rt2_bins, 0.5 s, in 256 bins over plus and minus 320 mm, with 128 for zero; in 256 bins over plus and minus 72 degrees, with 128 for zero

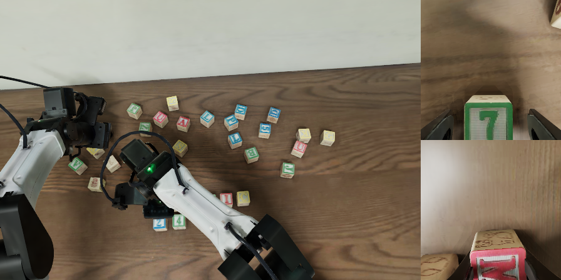R 364 120 17, -1 25 -97, 100 1 -1, 30. L 577 275 23, 46 -11 -88, -22 -97 1, 57. Camera 168 -15 749, 45 -2 -89, -7 -100 -1

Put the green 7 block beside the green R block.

0 129 128 129 128 128 128 142 128 128 128 128 129 128 215
